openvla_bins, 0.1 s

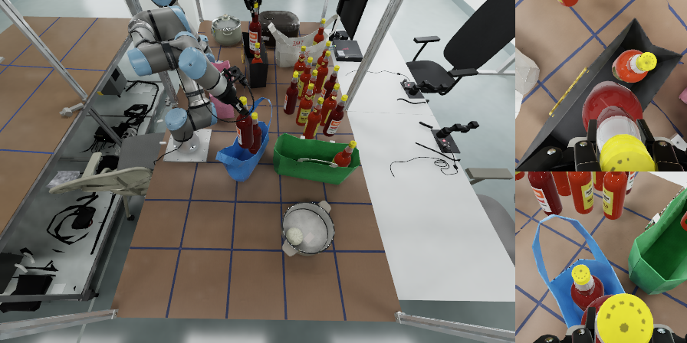R -58 -261 864, 44 19 88, 52 74 -42, 37. L -14 -961 1248, 12 60 79, -67 64 -38, 37. Camera 1007, 1 -50 -86

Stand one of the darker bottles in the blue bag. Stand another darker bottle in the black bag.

128 130 132 128 128 128 0 128 130 132 128 128 128 2
